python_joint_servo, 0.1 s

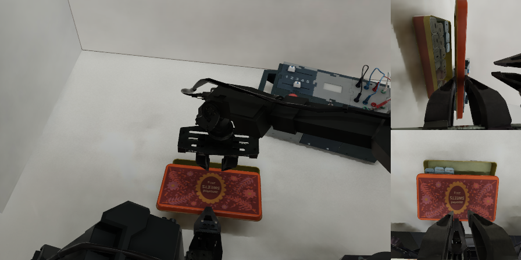R joints 51 11 15 -1 64 58, 236 4 181, 0 -1 -100, -10 -100 1, 23. L joints -99 32 48 85 76 99, 162 13 107, 96 -10 -27, 27 -3 96, 12. Camera -110 44 820, 57 0 -82, 0 -100 0
right.servo_j([0.890, 0.185, 0.264, -0.026, 1.125, 1.014])
right.gripper.move(0.023)
left.servo_j([-1.726, 0.565, 0.837, 1.479, 1.319, 1.725])
left.gripper.move(0.012)

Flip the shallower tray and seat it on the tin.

right.servo_j([0.853, 0.232, 0.251, -0.027, 1.088, 0.976])
right.gripper.move(0.060)
left.servo_j([-1.647, 0.615, 0.761, 1.534, 1.330, 1.782])
left.gripper.move(0.000)
